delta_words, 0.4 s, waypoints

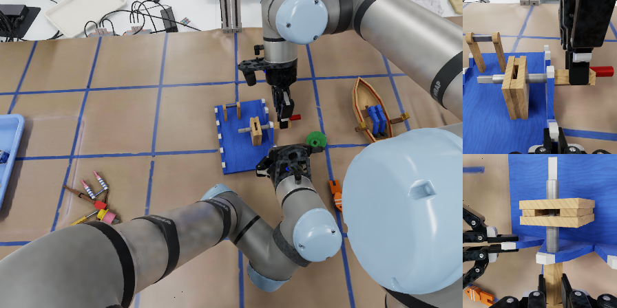R 104 630 374, 9 86 -50, -11 51 85, 18. L 83 652 296, -11 61 78, 99 0 14, 10. Camera 698, -5 91 41, 100 5 0

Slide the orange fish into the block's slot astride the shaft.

R left 2 tipaway 0 open 11 L close 9
